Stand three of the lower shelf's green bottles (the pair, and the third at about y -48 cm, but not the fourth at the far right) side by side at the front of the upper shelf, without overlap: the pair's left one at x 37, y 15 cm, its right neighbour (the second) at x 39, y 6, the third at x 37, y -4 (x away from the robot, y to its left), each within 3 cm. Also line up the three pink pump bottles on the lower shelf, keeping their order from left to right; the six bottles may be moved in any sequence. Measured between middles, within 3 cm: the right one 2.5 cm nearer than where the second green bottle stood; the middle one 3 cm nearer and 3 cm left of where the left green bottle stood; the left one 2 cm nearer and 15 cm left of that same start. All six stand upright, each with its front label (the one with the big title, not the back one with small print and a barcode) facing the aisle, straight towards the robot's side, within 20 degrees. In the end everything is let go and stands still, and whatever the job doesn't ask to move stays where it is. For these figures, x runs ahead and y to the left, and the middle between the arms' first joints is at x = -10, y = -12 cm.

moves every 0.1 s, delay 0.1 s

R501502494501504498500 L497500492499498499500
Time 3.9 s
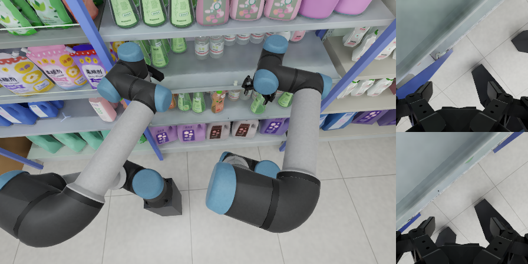C563 R562689387500600499581500441085 L444686378498600499580501440085

R501504487502507496500 L495500484498497498500
R502508481507517494500 L481500467499490499500
R502511479511525493500 L469501455499484500500
R502513485516534494500 L447501454500476501500
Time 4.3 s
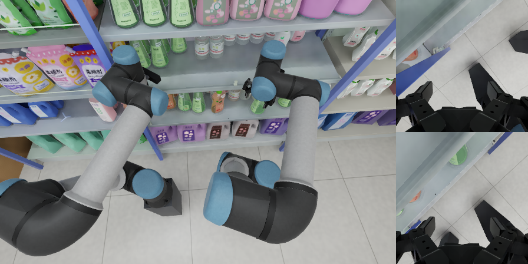C563 R563691381508599508565501424085 L436686367500600498588499452085

R502512491517536496500 L435502463499473500500
R502512498518538498500 L424502471500470501500
R502512499518538500500 L423502472499469501500
R502513502519537502500 L425502469499468501500
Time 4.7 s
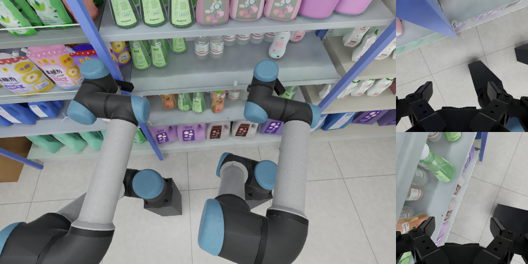C563 R564694381517596523529517406085 L413686357500600498598500482085

R502513503520536503500 L427502466499468500500
R502513505521536504500 L434502463500470500500
R502513506521536505500 L439501463500472501500
R503514508522535507500 L457501472500480501500
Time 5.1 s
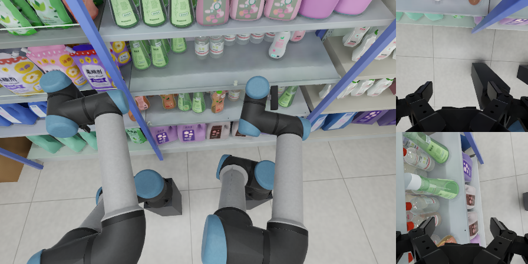C563 R565697383527588538485543411085 L389686345500600498598500520085

R503514509522535508500 L471500481499487500500
R503515510523534509500 L488501492500495500500
R503515511523533509500 L495500496
R503515512524532510500
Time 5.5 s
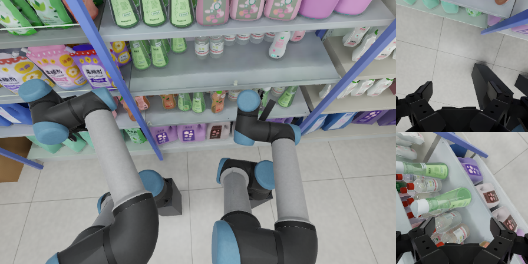C563 R566701387537579550447562442085 L382686340500600498595501531085

R503515513524532511500
R503516514525531511500
R504516515526531511500
R504516516527530511500
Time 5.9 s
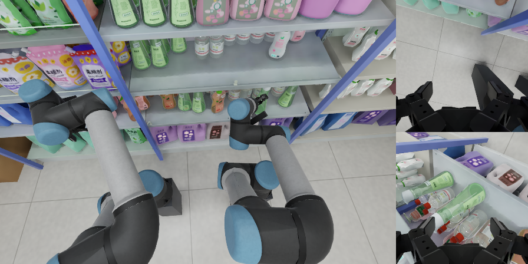C563 R568705393548567557424564490085 L382686340500600498595501531085

R504516516528529512500
R503516517528527512500
R504516517529527511500
R504516518530526511500
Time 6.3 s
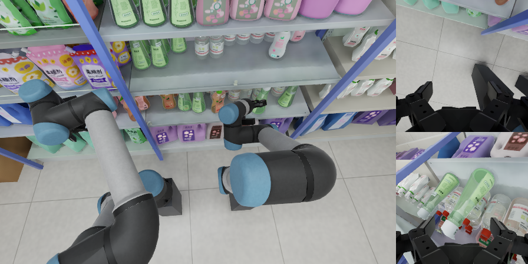C563 R569709400560553560420546539085 L382686340500600498595501531085

R504515519532525511500
R504513518531522510495
R504512517529520509495
R503509512521514506500
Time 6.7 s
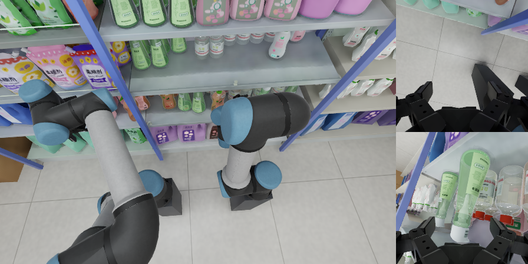C563 R571714407572538558433514573081 L382686340500600498595501531085

R501507508514509504500
R500503503506503502500
R500502501
hold
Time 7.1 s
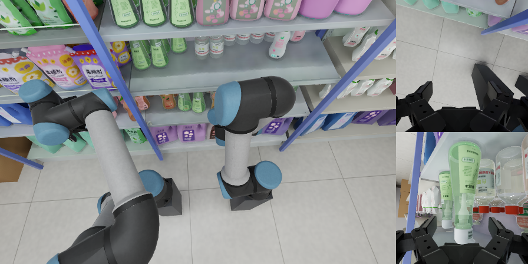C563 R571715409575534557439501579080 L382686340500600498595501531085

R500501499
R500501498
R500501498
hold
hold
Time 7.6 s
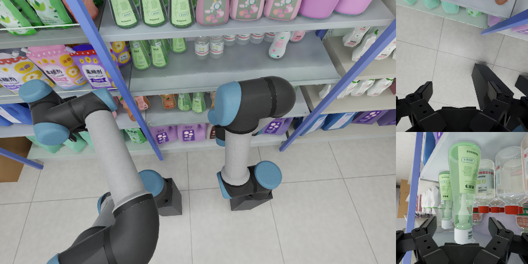C563 R571715409575534557439502579080 L382686340500600498595501531085

hold
R505501504501500499500
R511500509501500498500
R521501517502500496493
R527500522503500495493
R531501526504500495490
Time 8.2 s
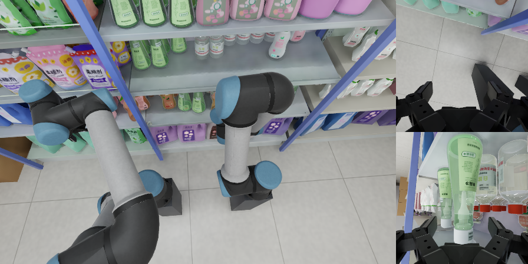C563 R577715414576529558439502579074 L382686340500600498595501531085

R531500526504500495500
R526501522503500496494
R522501518502500496500
R512501510501500498460
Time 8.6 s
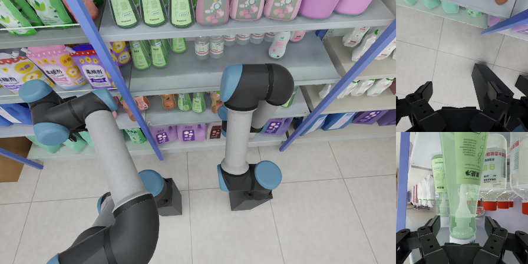C563 R586715421577523560439502579067 L382686340500600498595501531085

R507501506500500499460
R502501502500500500460
R502501502500500500460
R501500502500500500460
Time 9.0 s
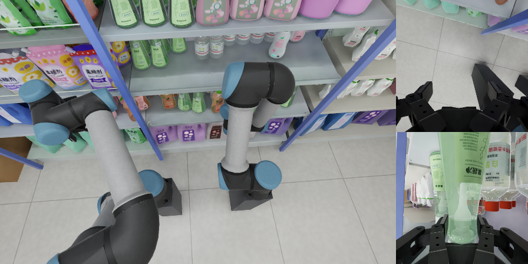C563 R588715423577522560439502579041 L382686340500600498595501531085

R501500502500500500460
R501495501500500500460
R501491500
R500491500
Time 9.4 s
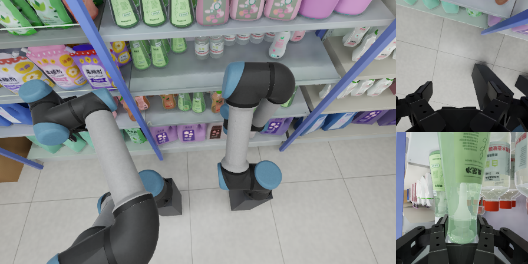C563 R588714423577522560438502579041 L382686340500600498595501531085

R500496500
hold
R500498499
R500498499
R500498499
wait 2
R494498494500498500490
R488497489500497500490
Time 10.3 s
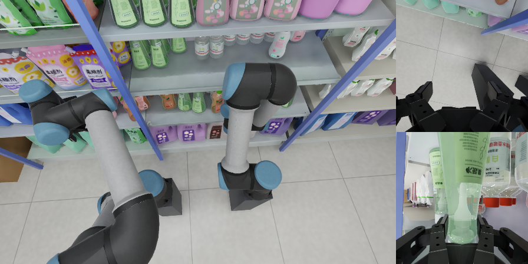C563 R588713423577522560438502579041 L382686340500600498595501531085

R471495475500492500490
R458493465500489500490
R445491454500484501490
R440490452500483501490
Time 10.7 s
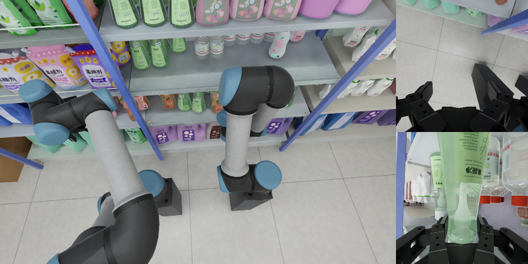C563 R572710409567522571427502568041 L382686340500600498595501531085

R437490451500481501490
R435490452500481500490
R435484455500479501490
R434478459500478501490
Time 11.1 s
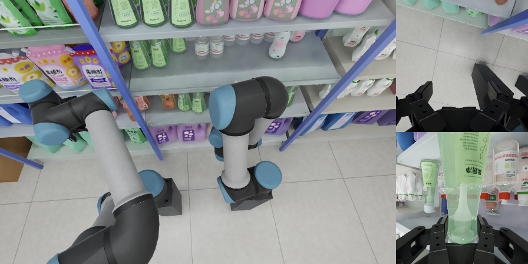C563 R552707394550523583414502551041 L382686340500600498595501531085

R439463467501477501490
R442453473501477500490
R449441480500478501490
R451437484500478501490
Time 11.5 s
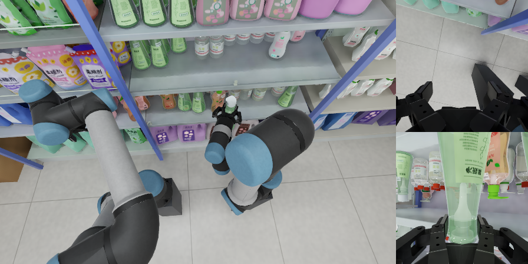C563 R531692384525523594403501525041 L382686340500600498595501531085

R457431490500479501490
R459429492501479500490
R461427496500479501490
R460428497500479501490
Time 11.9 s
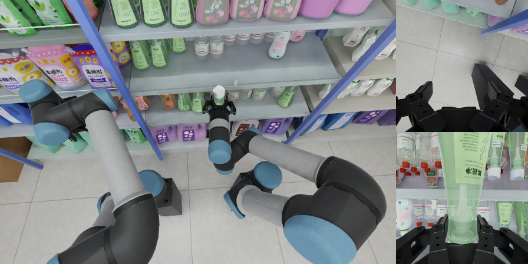C563 R516667381499523597400501499041 L382686340500600498595501531085

R458429503500479501490
R457430506501480501490
R454440517501480501490
R452449525500481501490
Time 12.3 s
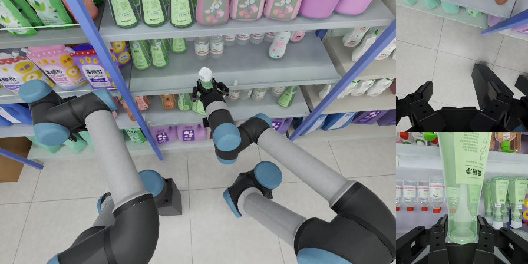C563 R501643382474523594404499474041 L382686340500600498595501531085

R455471542500484500490
R458485552500487500490
R466499561500490500490
R471500562500490500490
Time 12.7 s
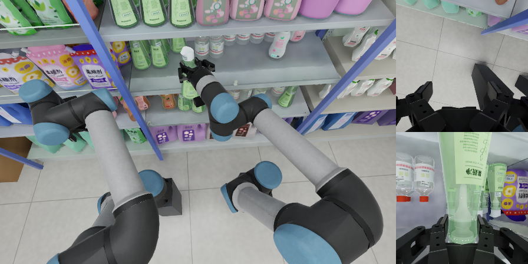C563 R484636402456523587411499455041 L382686340500600498595501531085

R480503559500491500490
R484503555500492500490
R490506538500495501490
R494508523
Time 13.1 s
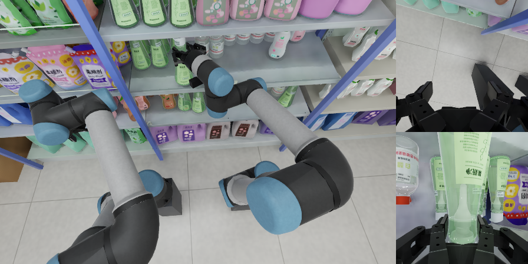C563 R479637418449523583415499448041 L382686340500600498595501531085

R498508508
R499505504
R500502501500499500527
R500502501500499500527
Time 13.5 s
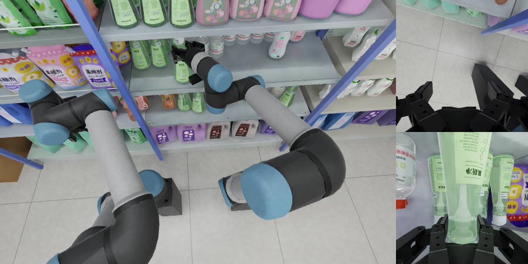C563 R478639420449523583415499447041 L382686340500600498595501531085

R501502501500500500527
R500502500500500500519
R500502500500500499507
R499502500
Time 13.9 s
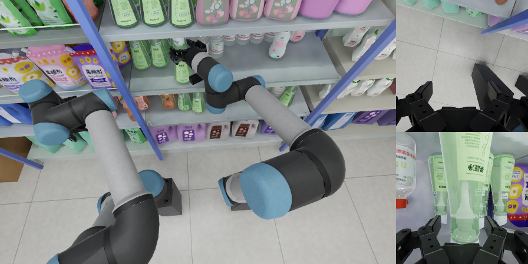C563 R479639420448522583415499447067 L382686340500600498595501531085

hold
hold
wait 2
R503503492499502500500
R507505485499503500500
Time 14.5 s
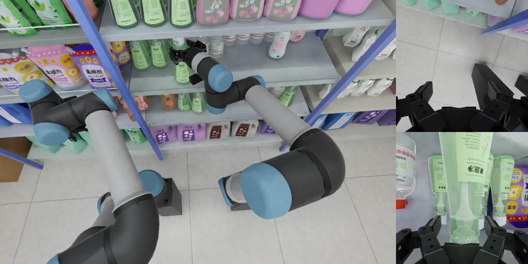C563 R479639420449523583415499448068 L382686340500600498595501531085

R514514465499508500500
R519522452499511499500
R518538441499515499500
R515548443498516499500
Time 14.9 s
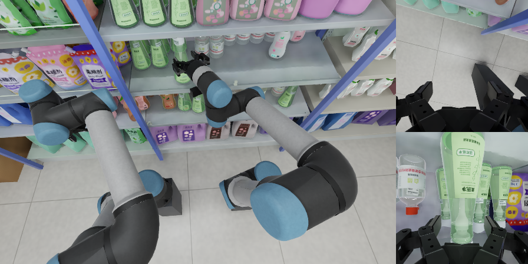C563 R485647405460525588409499459068 L382686340500600498595501531085

R504562452498517499500
R497569462498517499500
R486576476499515499500
R482577484498514499500
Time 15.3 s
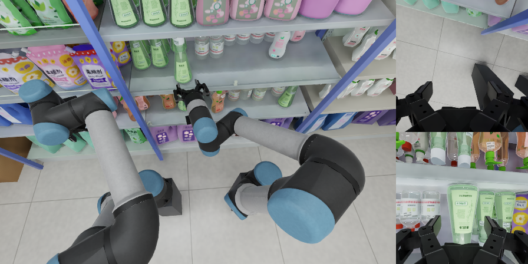C563 R485671390479527594402500479068 L382686340500600498595501531085

R478578498498514499500
R477577506498516500500
R479572524499517500500
R481566536499518500500
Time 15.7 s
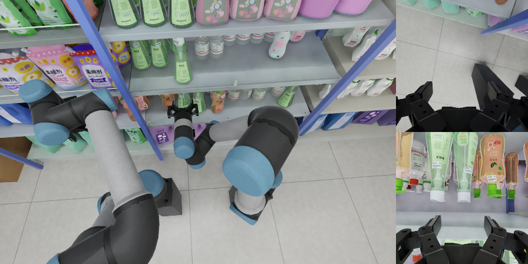C563 R477699392498529596400500498068 L382686340500600498595501531085

R486552551500518500500
R489540556500517500500
R495522547500512500500
R497512534500508500500
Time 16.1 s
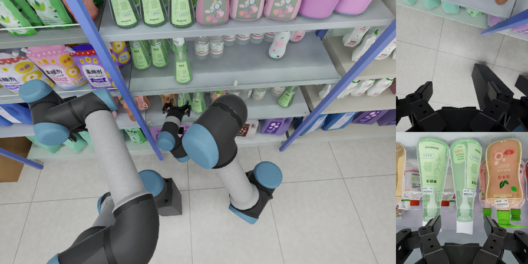C563 R472715410518530594402501518068 L382686340500600498595501531085

R500503515500503500500
R500501507
hold
hold
